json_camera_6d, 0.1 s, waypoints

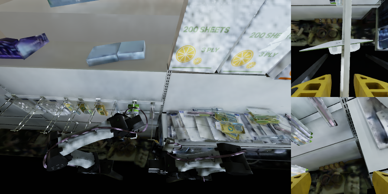R 103 299 748, -4 -32 95, 93 33 15, 69. L -101 213 722, 1 31 95, 100 2 -2, 25. Camera 882, 1 -62 -79
{"right": {"position": [0.103, 0.299, 0.748], "rotation": [0.359, -0.889, -0.285, 0.932, 0.327, 0.153], "gripper": 0.069}, "left": {"position": [-0.101, 0.213, 0.722], "rotation": [0.026, -0.951, 0.309, 1.000, 0.023, -0.016], "gripper": 0.025}}

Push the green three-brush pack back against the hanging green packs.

{"right": {"position": [0.153, 0.278, 0.753], "rotation": [0.440, -0.874, -0.207, 0.894, 0.447, 0.012], "gripper": 0.068}, "left": {"position": [-0.101, 0.208, 0.739], "rotation": [0.055, -0.946, 0.319, 0.998, 0.052, -0.020], "gripper": 0.020}}
